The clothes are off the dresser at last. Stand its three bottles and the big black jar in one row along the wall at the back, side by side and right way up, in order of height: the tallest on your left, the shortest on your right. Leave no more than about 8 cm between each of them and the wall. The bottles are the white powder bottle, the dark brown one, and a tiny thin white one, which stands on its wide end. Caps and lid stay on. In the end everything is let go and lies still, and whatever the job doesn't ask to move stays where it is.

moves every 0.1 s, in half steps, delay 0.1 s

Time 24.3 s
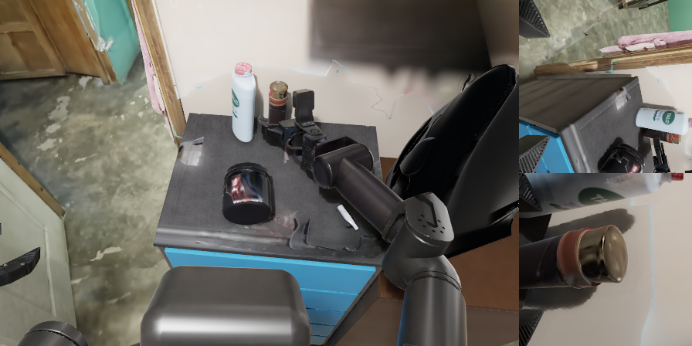C556 R510700441465543583594512533102e567649311 L386669327538557572589499454103e391680226

R499472449461480507500e527422514
R497458440463482511500e526424510
R499450435466484512500e525428504
R498448433470484513500e522436500
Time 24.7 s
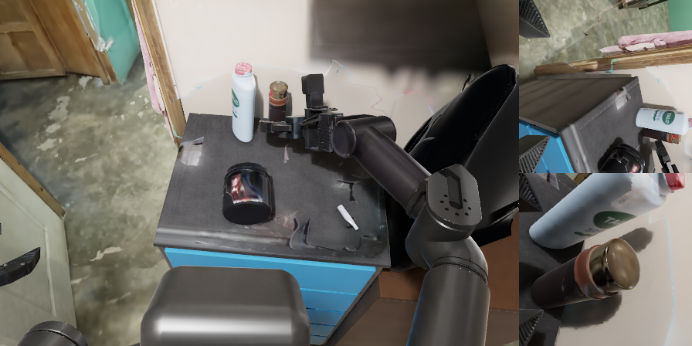C556 R508697428450562560586531540102e572635314 L386669327538557572589499454103e391680226

R498448441476488512500e518446499
R500458455483492507500e514458498
R497470474491494504500e506474499
R501484492e502488500
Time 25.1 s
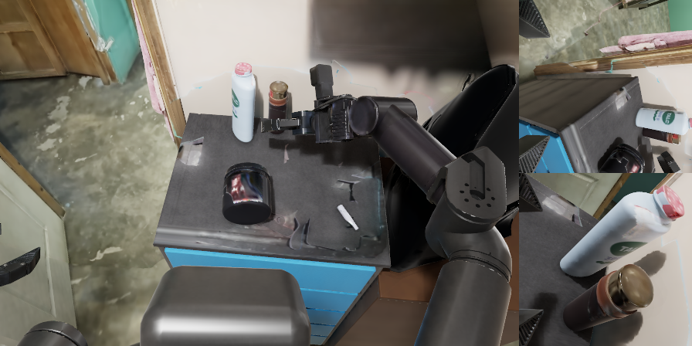C556 R507689416440567545580545540102e576626313 L386669327538557572589499454103e391680226

R502492502
R501496504
R501496504
R500496502
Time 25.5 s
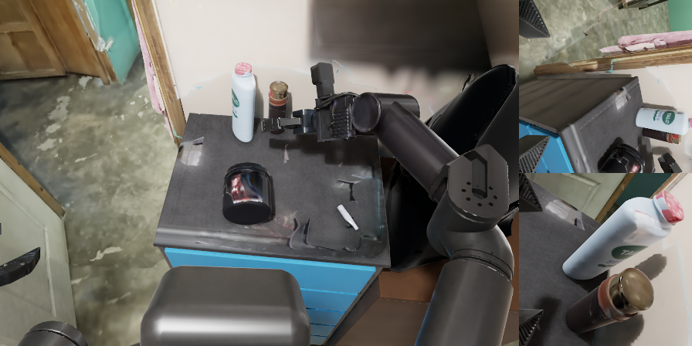C556 R507688415440567543579546540102e576625313 L386669327538557572589499454103e391680226

R498496500
hold
R500508490494500503500e500500500
R498530456479498508500e502500500
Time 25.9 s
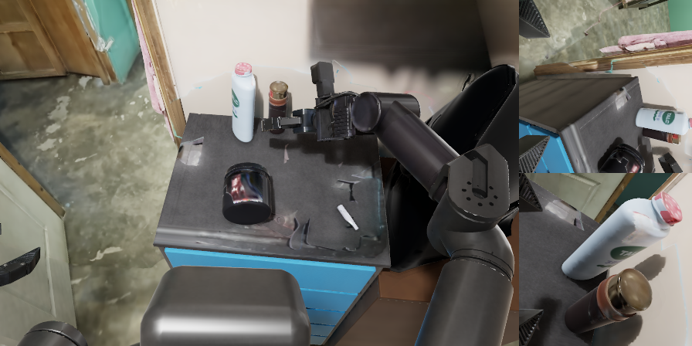C556 R506687415439567543579547540102e576624313 L386669327538557572589499454103e391680226

R497550413462494513500e502500500
R500552386448494517500e504498499
R505538377443496522500e504496497
R504516384446498526500e506496497
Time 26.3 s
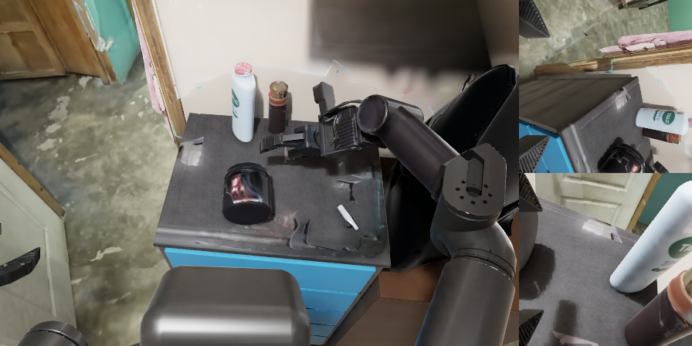C556 R504696392427567515568570522102e576624313 L386669327538557572589499454103e391680226

R503496400452500525500e506496497
R505486428463502519500e506498497
R507488462480502512500e506498497
R506494487493502505500e502498500
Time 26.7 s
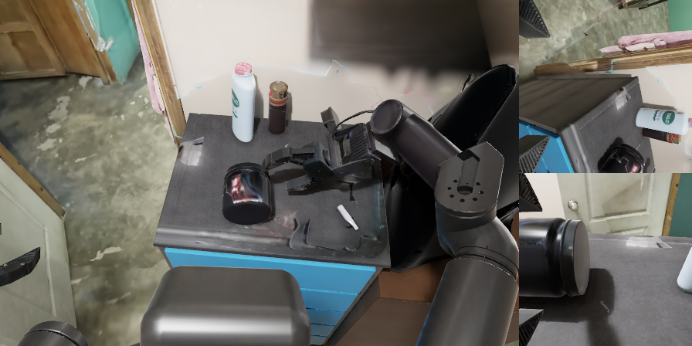C556 R503694376418557499557582502102e577624313 L386669327538557572589499454103e391680226

R504500497
hold
hold
hold
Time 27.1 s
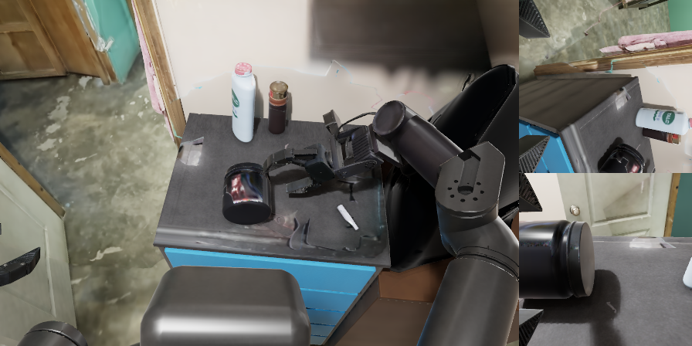C556 R504693375417556498556583500102e577623313 L386669327538557572589499454103e391680226

hold
Le498498500
L498502502498502498500e490492500
L497506505494506499500e477482498
L493510505489508498500e465472498
L491512508487508496500e455462500
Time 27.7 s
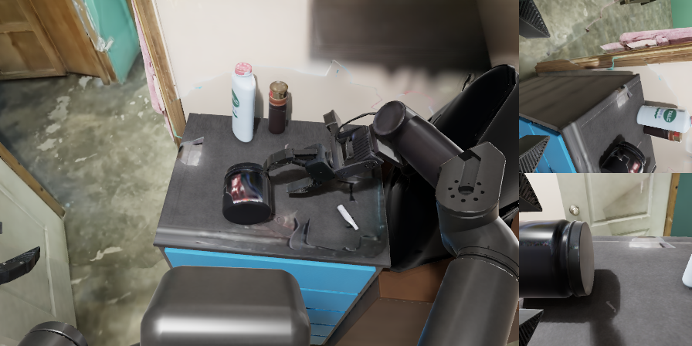C556 R504693375417556499556583500102e578623313 L386670328541559570587497451103e388677226

L492514510485510495500e450452503
L492514512481512495500e442442506
L495514515479514494500e437432513
L497514517476514492500e435424522
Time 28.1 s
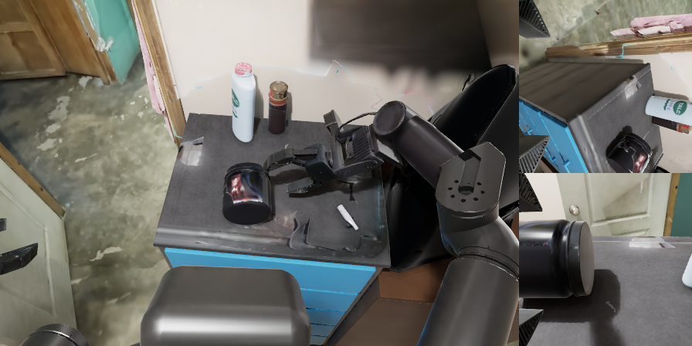C556 R504693375417556499556583500102e578623313 L385672330549563560583487446103e378667227

L500512520474512490500e436418530
L506510523474512490500e438412541
L513510526472512489500e444410553
L520510531470512489500e451408566
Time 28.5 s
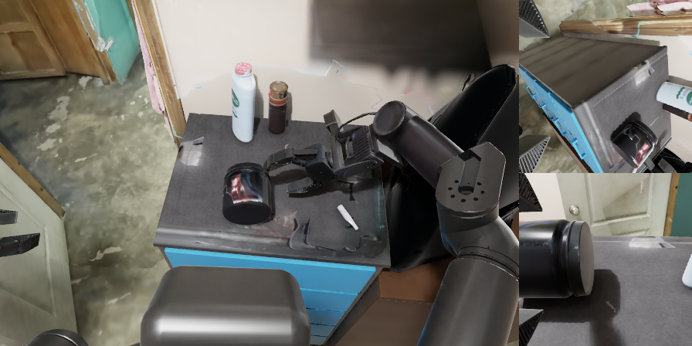C556 R504693375417556499556583500102e578623313 L387674335561568541575468442103e364649236

L529510538470512489500e457408579
L540510542467510488500e467412591
L549512546467508486500e479418601
L560516550467506486500e493428611
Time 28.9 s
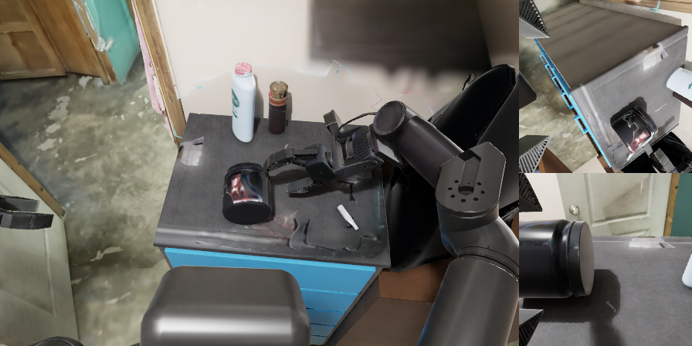C556 R504693375417556499556583500102e578623313 L394674342570567525567451445103e358634250

L571520554467504488500e505438617
L583522554467504488500e518450623
L593526555467502486500e530464625
L601532553467502486500e542478623
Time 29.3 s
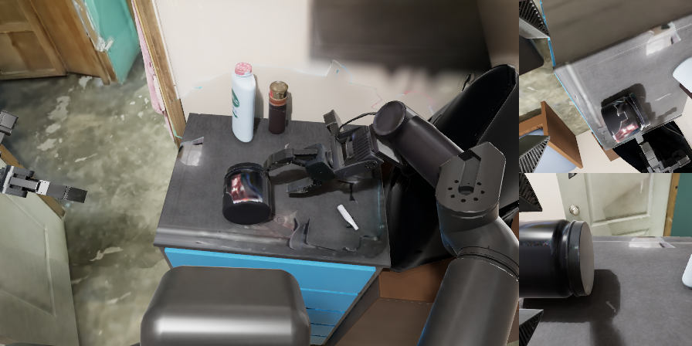C556 R504693375417556499556583500102e578623313 L409676354578562509559432457103e360622273

L609538552469500487500e552490619
L616542548472500489500e558502612
L617544542472500489500e565512602
L620544536474500488500e569522593
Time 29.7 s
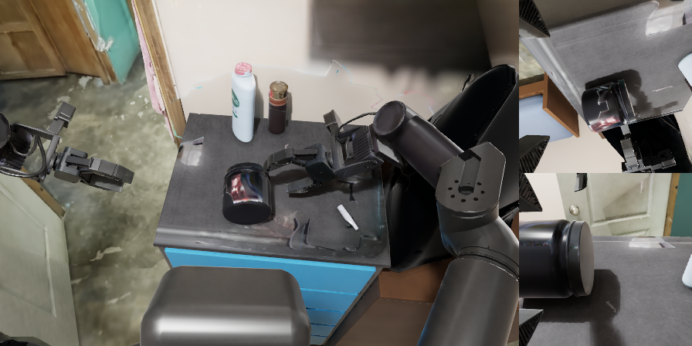C556 R504693375417556499556583500102e578623313 L432682364584554497551419473103e370621296

L619546528476498490500e571528581
L616544522476498490500e571532569
L606542516478498490500e570536561
L601538508480498491500e565536547
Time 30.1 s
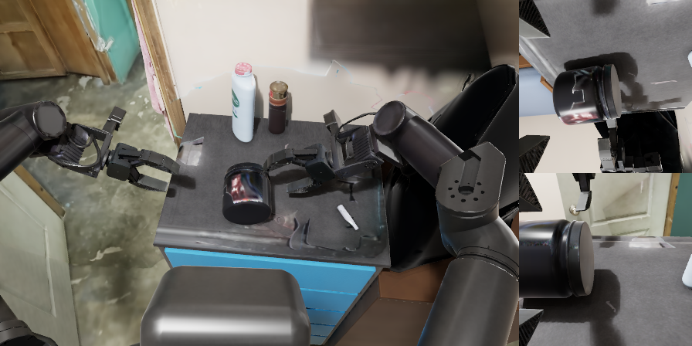C556 R504693375417556499556583500102e578623313 L455688371589545491544411488103e383625312

L589534507484498493500e558534539
L576530505487500494500e552530531
L561524501489500496500e545526523
L546516498491500495500e531518515
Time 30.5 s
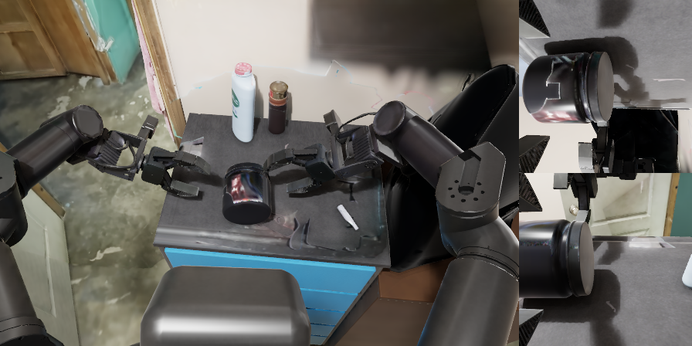C556 R504693375417556499556583500102e578623313 L472694373591539488539408498103e394631319

L526510499e516510507
L510506498e507504503
L504502499
L502502500
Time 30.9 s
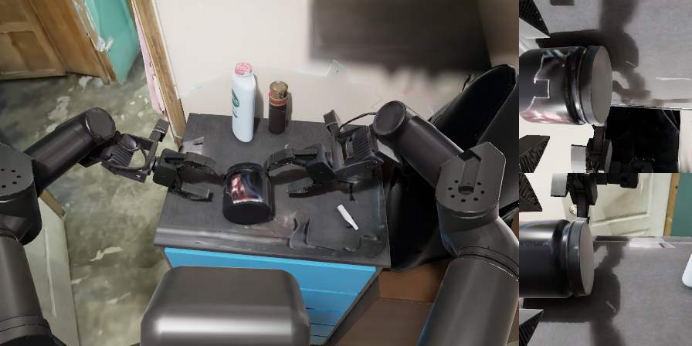C556 R504693375417556499556583500102e578623313 L477695373592537487538407501103e398634321

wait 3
R494502501 L506504497
R490506500 L509506496
R486508499 L513506496
R483510497 L512506498
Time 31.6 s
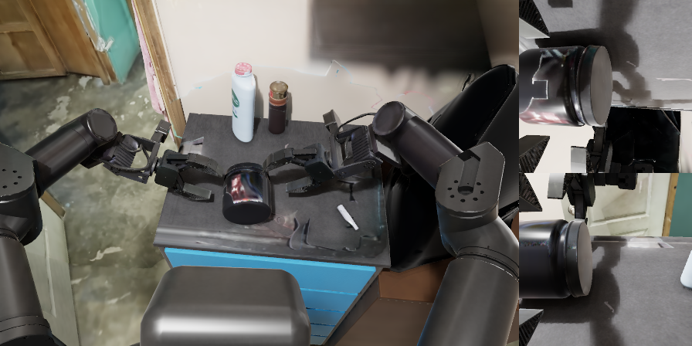C556 R503694376417556499556583500102e577624313 L478696372592537487538407501103e398634321

R483508497 L514504498
R487508496500498500500 L512502498
R489506496 L509502496
R487506498 L510502498
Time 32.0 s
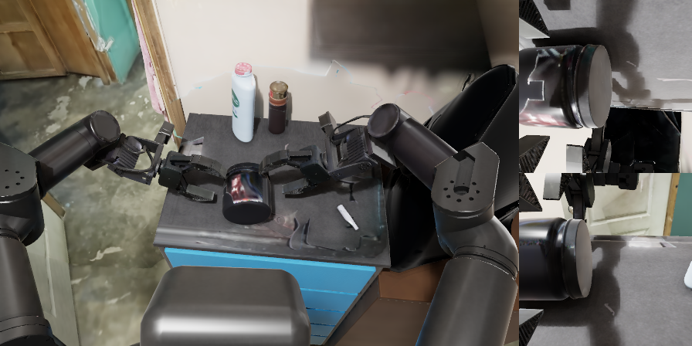C556 R501695376417556499556583501102e576624313 L480697372592537487538407501103e398635321

R487506498 L510502498502498500500
R489504498 L510502498
R492504499 L504500497
R489504498 L504500499
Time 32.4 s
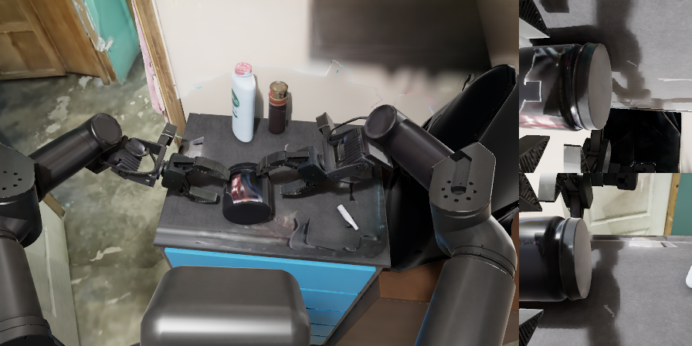C556 R499696376417556499556583501102e576625313 L482698372592538488538408501103e398635320

R489504498 L504500501
R491502497 L504500501
R491502497 L504498501
R492502499 L504498501
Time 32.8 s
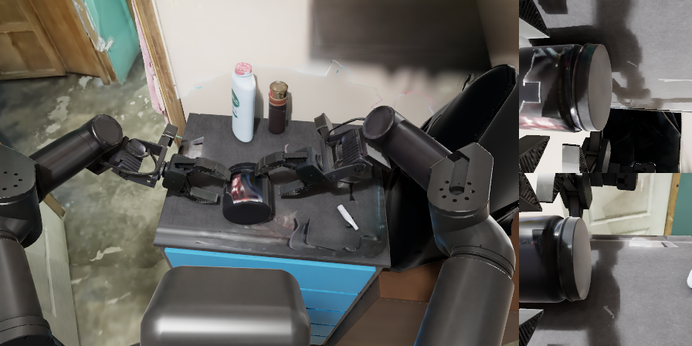C556 R498697376417556499556583501102e576625314 L482698371592538488538408501103e398635320

R491502497 L506498499
R491502497 L506500499
R491504497500498500500 L506500499
R494504499 L506498501
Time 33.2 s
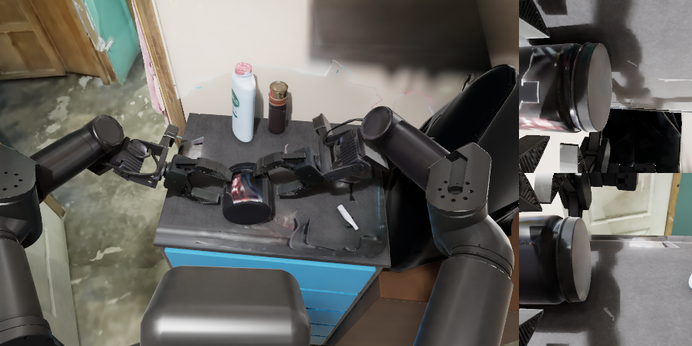C556 R498697376417556499556583501102e575625314 L483699371592538488538408501103e398635320

R492502499 L508498501
R493502497 L508498499
R491502497 L508500499
R493502497 L506498499
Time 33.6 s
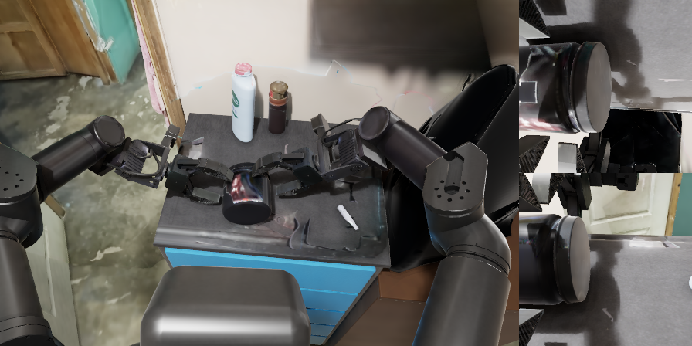C556 R497698376417556498556583501102e574626314 L484699371592538488538408501103e398636320

R494502499 L504498501
R496500499
R496500499
hold
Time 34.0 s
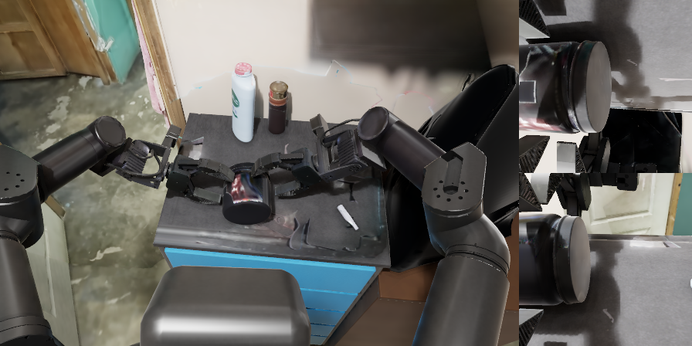C556 R496698376417556498556583501102e574626314 L484699371592538488538407501103e398636320

hold
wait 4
R500500500500500502494 L500500500500500500494
R500500500500500502494 L500500500500500500494
R502502500500500500487 L500500500500500500487
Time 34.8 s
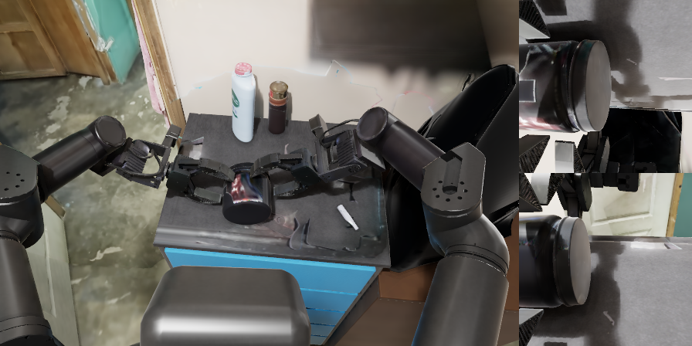C556 R496698375417556498556583501101e574626314 L485699371592537488538407501101e398636321

R502500502502500500487 L500500500500500500487
R502500502502500500487 L500500500500500500487
R502500500500500500487 L500500500500500500487
R502502498500500498487 L500500498500500500487
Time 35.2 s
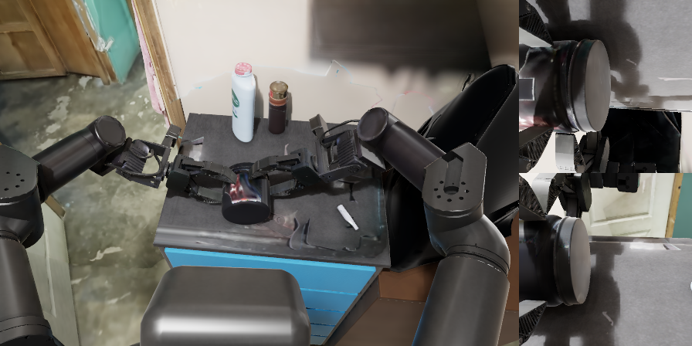C556 R496698376417556498555583502089e574626314 L484699371592538488538407501089e398636320

R500502498500500498494 L500500498500500500494
R500502498500500500494 L502500498500500500494
R500502498500498500494 L502500498500500500494
R498504498500498500504 L502500498500500500504
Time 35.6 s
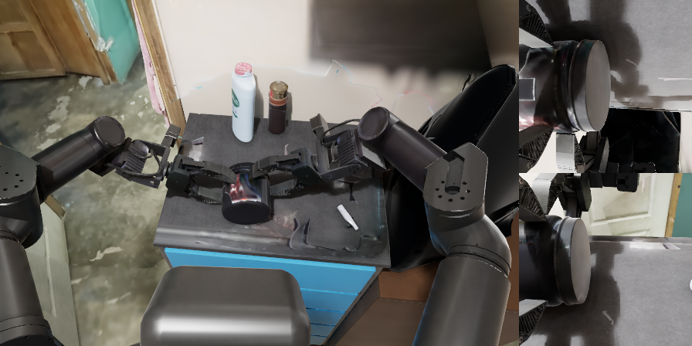C556 R496697376417556498556583502087e574626314 L484699372592538488538407501088e398636320

R498504498
R498504498
R498504498
R498502498
R498502498
R498504498
R498504498
R498502498
R498504498
R498504498
R498502498
R498496498 L500494500
R498492498 L500488500
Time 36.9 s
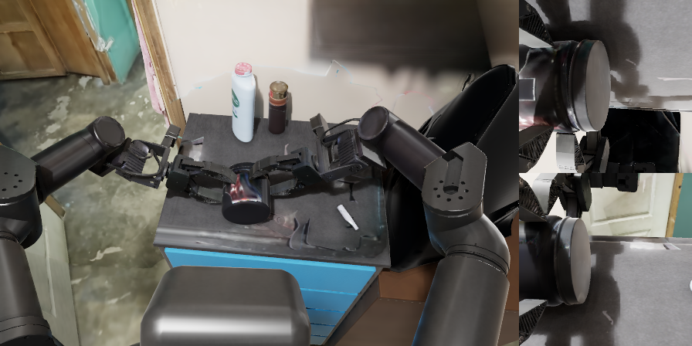C556 R496697376417556498556583502087e574625314 L484699372592538489538407501088e397635320

R502482500506500499500 L504480501506502499500
R504474501510502500500 L509474503509502496500
R507468507516504501500 L512468510517502495500
R507466507520502500504 L515466514521504494504
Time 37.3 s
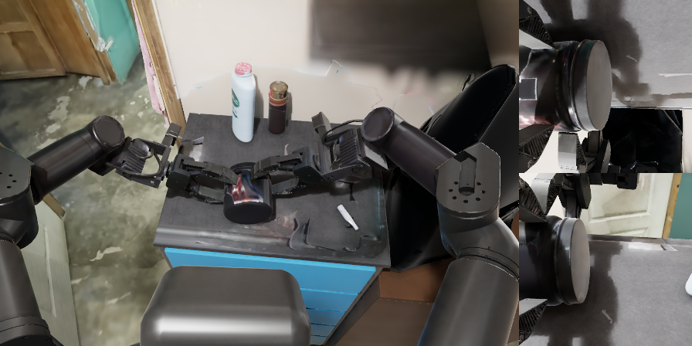C556 R498696376418558502558581505086e579624312 L485698371592539489539408496086e396635320

R502472502513500502500 L512472508513502494500
R496482501 L507480507503500495504
R492488499 L503486506
R492488499 L505486505
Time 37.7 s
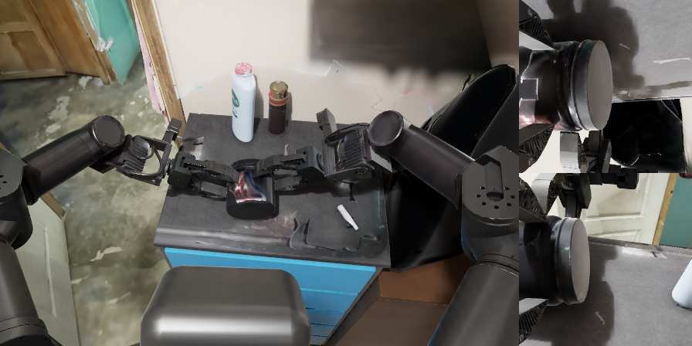C556 R499693376419558507558581510085e584621309 L486695372592538490537408489084e394634319

R492488499 L505486505502500498504
R492488499 L505486505
R492490499 L505490503
R492492499 L505490503
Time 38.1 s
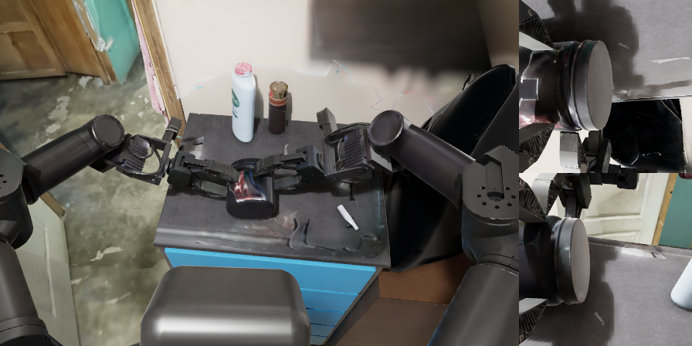C556 R499693377419558507558581510085e585621308 L486695372592538490537408489083e394633319

R494492499 L505490503
R492492499 L505490503
R492492499 L505490503
R493494497 L504492501
R493494497 L504492501
R493494497 L504492501
R493494497 L504492501
R493494497 L504492501
R493494497 L504492501
R500484500512500500500 L511484506513502496500
R507474503524502498500 L520476511525504493500
R504472501520502500500 L519474507519504495500
R506478501522502500500 L519478507521504494500
R509480503528504499500 L522482510529506493500
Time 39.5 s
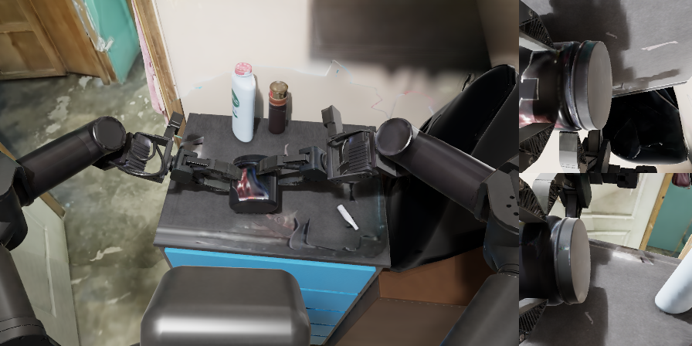C556 R502690378420558517560577520085e592620304 L488693375592538494536410475083e392633318

R512480500532504498500 L528482507531506492500
R512482500532502498500 L528484507531506492500
R510486500530502499500 L527488505531508492504
R510490498530504499500 L525490506529508493500
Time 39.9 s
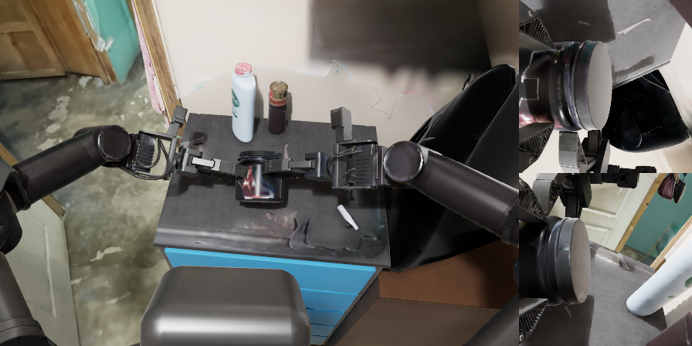C556 R506687380423554533564569535085e601620295 L492691378593536500532418453082e390634316

R512492498530504499500 L527492503529508493500
R512494498530502497500 L529494503531508492500
R512498498530502497500 L529496503531506492500
R509500496530504499500 L527498501529508493500
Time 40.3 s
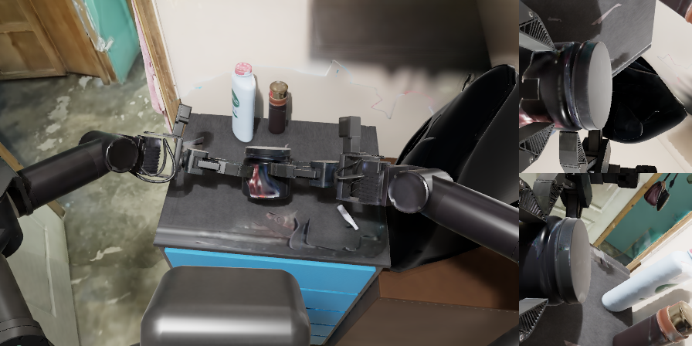C556 R510685382426547548567556548085e606623288 L496690382595532504527430434082e390636315

R509504496530504499500 L527502501530508495500
R512506498530504497500 L531504503530508495504
R512510498530504497500 L531508503530508495500
R512512498530502497500 L531510503532508494500
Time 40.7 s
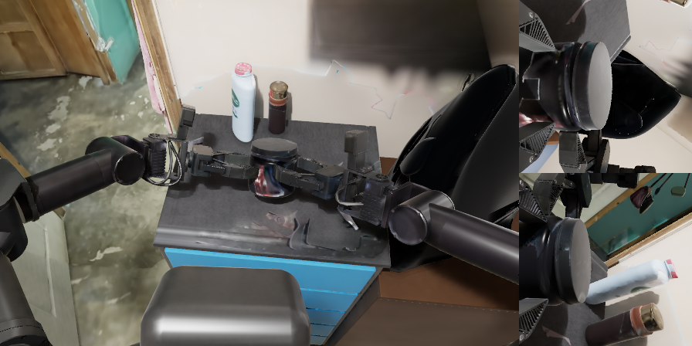C556 R513685384429536561571542557085e609628283 L500690385596528508522447418081e391639315

R511516496528502497500 L531512501530508495500
R509518496526502497500 L528514499526508495500
R503516495516502499504 L524512496516508497500
R501518496514500498500 L522512496516506497500
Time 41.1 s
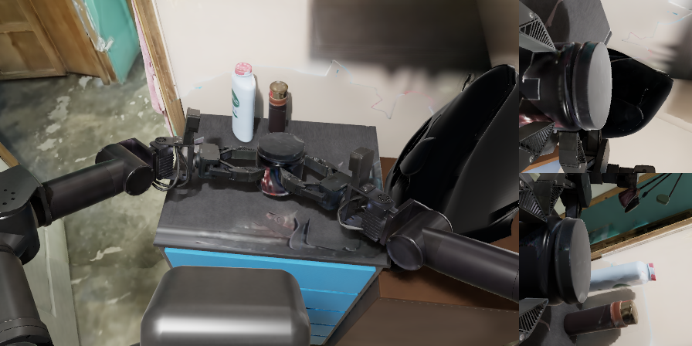C556 R517686385432524570574528562085e610633281 L503691387597523510518464408081e394643316

R502512500520500497500 L522510498520506497500
R502516498518500497500 L522514496518506497500
R497516496510500498500 L517512495510506498500
R497514496510500498500 L517510493510506498500
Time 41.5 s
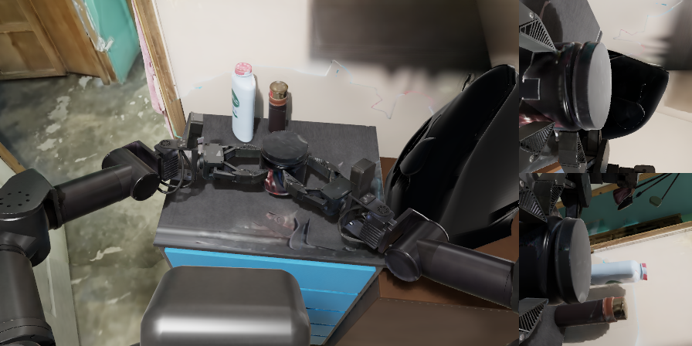C556 R519688386434516574575519563085e609637282 L506692389597520510515476404080e397647317

R497512496512500498500 L517508495512506498500
R497516496510500498500 L517512495512504498500
R497514496510498498500 L517512495510504498500
R497514496509498496500 L517512493510504498500
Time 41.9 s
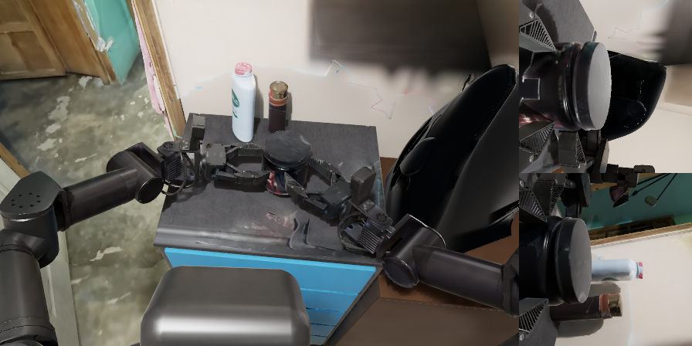C556 R521689386436511576576513563085e608640283 L507694390598518510514484402080e400649317

R495512497508498497500 L515510493510504498500
R493508495 L513508492504504499504
R493508495504498499500 L513506492504504499500
R493506497508498499500 L513506494506504499500
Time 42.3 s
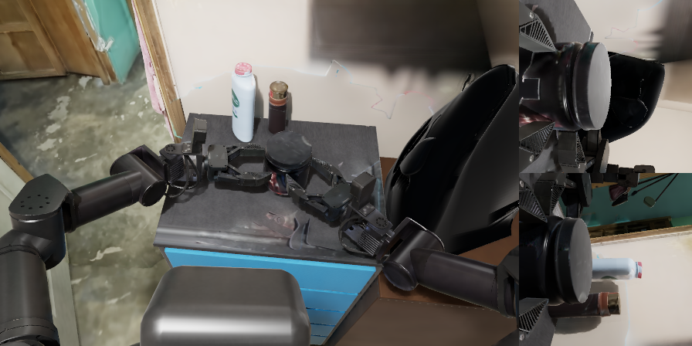C556 R522691387436508577577509563084e606643283 L508695390598517511513489401080e402651318

R493508497506498499500 L513508494506504501500
R493508497506498499500 L513508492506504501500
R491506495506498499500 L513506492506504499500
R491508495 L511508492504504499500
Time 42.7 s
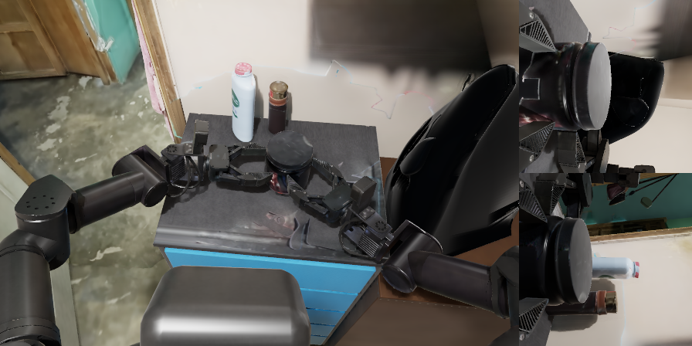C556 R522692387437505577577506563084e605645284 L509696391598517511512493401080e404652318

R491506497504498499500 L513506492504504499500
R491504497506498499500 L513504492504504499500
R491506495506498499500 L513506492504504499500
R493506497 L513506492506504499500
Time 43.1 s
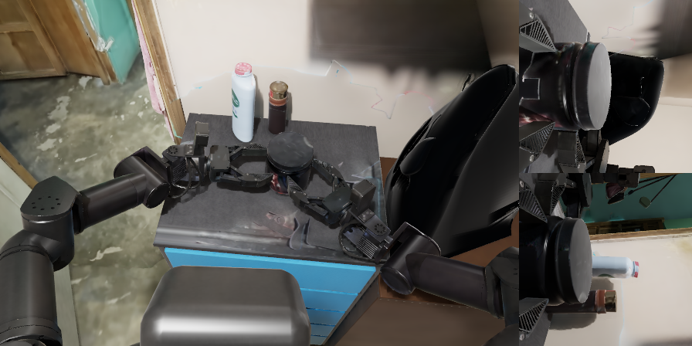C556 R523693387437503578578504563084e604646284 L509697391598516511512495401080e406653318

R493506497504498497500 L513506492506504499500
R491504497506498497500 L513504492504504499500
R491504497506498499500 L513506492504504499500
R491504495 L513504492506504499500
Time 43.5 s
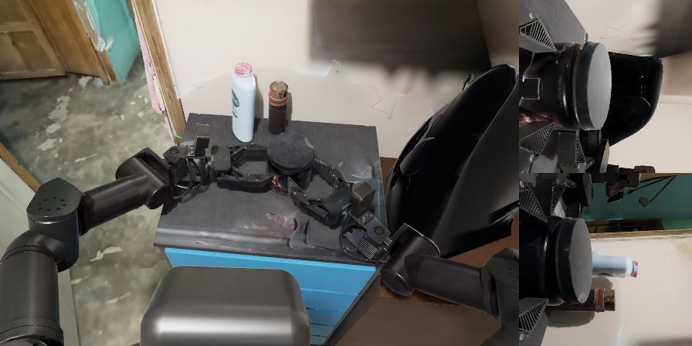C556 R523693387438501578578501562084e604648285 L510697392598515511511498401080e407654318

R491504495 L512504490
R489500496 L510502490
R489500496 L510502490
R489500496 L510502490
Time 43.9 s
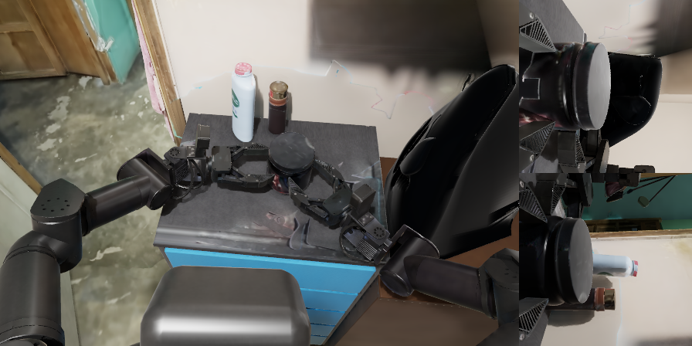C556 R524694388438501578578501562084e603648285 L510697392598515511511500401080e408655318

R489500496 L508502490
R489500496 L508502490
R489500494 L510502490
R489500494 L510502488
R489500494 L508502488
R489500494 L508502490
R489500494 L510502490
R489498494 L510502488
R489498494 L508502488
R489502494 L508504488
R487504494 L510508488
R487506494 L510510488
R489506496 L510510488
R489506496 L510510488
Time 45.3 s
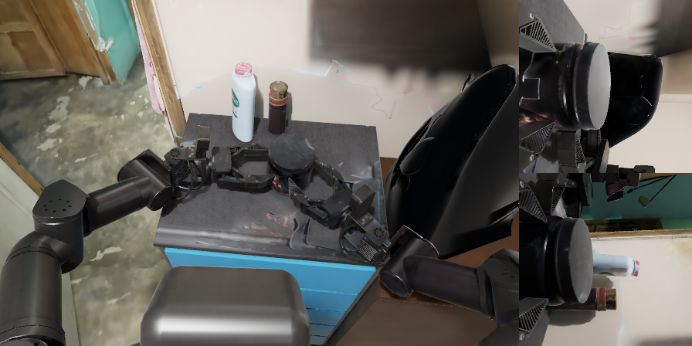C556 R524695388438501579579501562084e603649285 L510698392598514511511500401080e409656318

R487506494 L510510488
R487504494 L510508488
R487504496 L510508488
R487504496 L510508488
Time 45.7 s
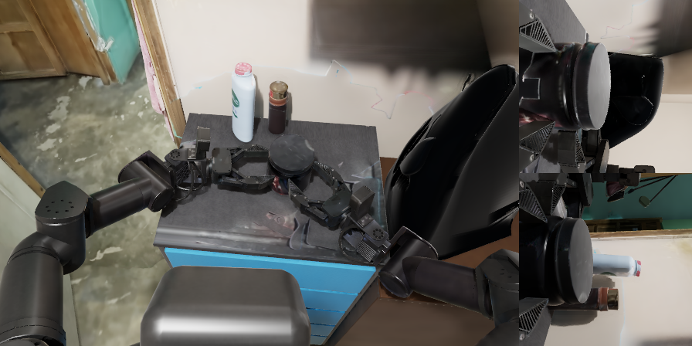C556 R524696388438501579579501562084e602650285 L510699392598514511511500401079e409656318

R489502494 L510508488
R489502494 L512506488
R489502496 L510508488
R487504496 L510508488
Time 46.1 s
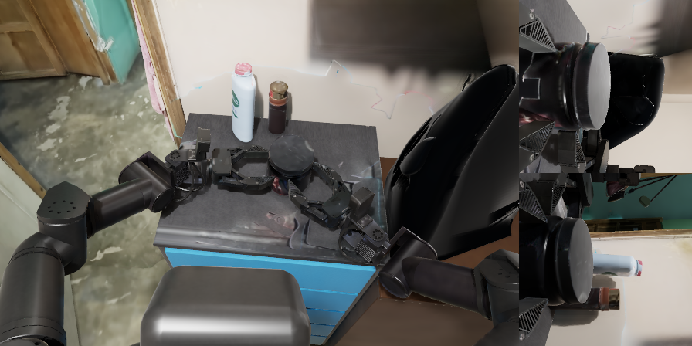C556 R524697388438501579579501562084e602650285 L510700392598514511511500401079e410657318

R487504494 L510508488
R487504494 L510510488
R487506494 L510510488
R487506494 L510510488
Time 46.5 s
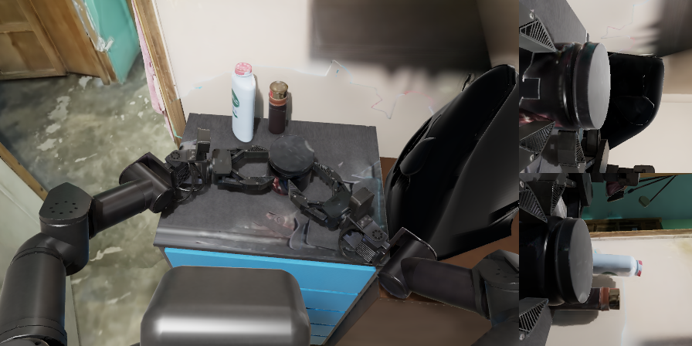C556 R524697388438500579579501562084e602651286 L510700392598514511511501401079e411657318

R489506494 L510508486
R489506494 L510508486
R486506492 L510508486
R486506492 L510508486
R486506492 L510508486
R486506492 L510508486
R486506492 L510508486
R486506492 L510508486
R486506492 L510508486
R486506492 L510508486
R486504492 L510508486
R486504492 L510508486
R486506492502496500519 L510508486498504502524
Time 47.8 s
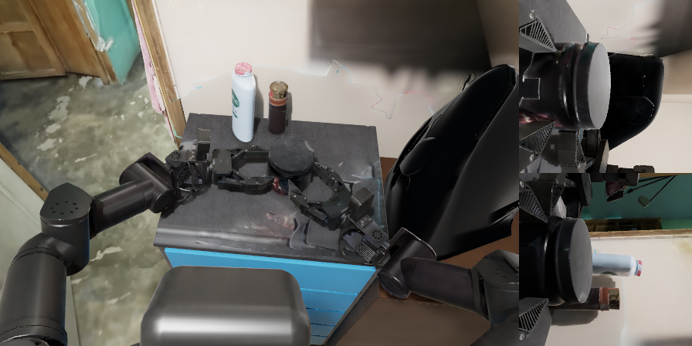C556 R524697388438500579579501562084e601651286 L510701392598514511511501401079e411658318

R486506492502496500519 L510508486498506502524
R491506494500496498515 L506508489500504502518
R504502501500500498506 L497506505500498502507
R509498505 L491506506
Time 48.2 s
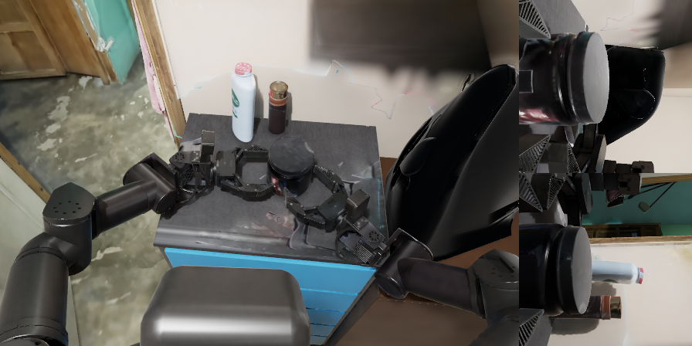C556 R521698386436500577577501564102e601652286 L513701390599514508508500400102e412658318

R507500503 L492504503
R504500501 L494502503
L496502503
hold
